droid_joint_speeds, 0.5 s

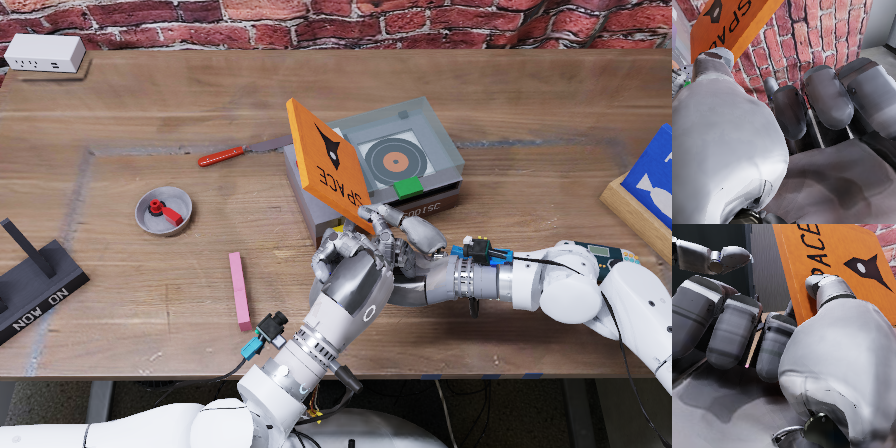R joints -45 -50 -32 -96 157 -46 -22, 475 -13 216, 45 70 56, 41 -72 57, 6, tips -53 -158 229, -54 -172 231, -28 -145 134, -8 -148 133, 10 -153 129. L joints 28 59 89 -138 154 25 -42, 426 7 263, 96 29 -3, 25 -75 61, 39, tips -70 143 219, -70 192 220, -32 146 134, -10 144 129, 6 152 117. Camera 40 13 880, 53 1 -85, 1 -100 0

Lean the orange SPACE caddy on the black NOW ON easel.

[0.00, 0.00, 0.00, 0.00, 0.00, 0.00, 0.00, 1.00, 0.000, 0.000, 0.000, 0.000, 0.000, 0.000, 0.000, 0.000, 0.000, 0.000, 0.000, 0.000, 0.000, 0.000, 0.000, 0.00, 0.00, 0.00, 0.00, 0.00, 0.00, 0.00, 0.58, 0.000, 0.000, 0.000, 0.000, 0.000, 0.000, 0.000, 0.000, 0.000, 0.000, 0.000, 0.000, 0.000, 0.000, 0.000]
